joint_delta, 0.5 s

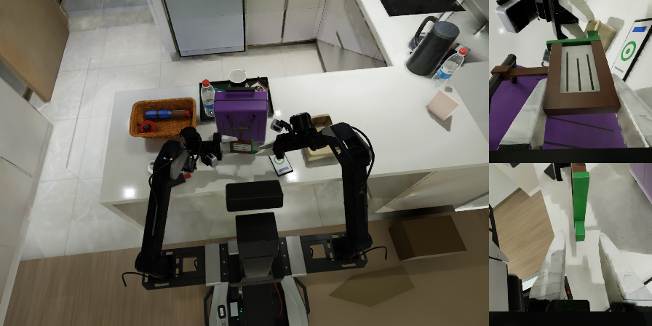R joints 17 125 -64 -11 54 -21, 380 -65 141, 11 89 -44, 86 -31 -40, 32. L joints -19 148 -69 -76 -76 72, 411 29 145, -6 -100 0, -41 2 -91, 58. Camera -141 27 1065, 46 -3 -89, -10 -100 -2

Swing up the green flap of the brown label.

R512512498478493515493 L500500500500500500459
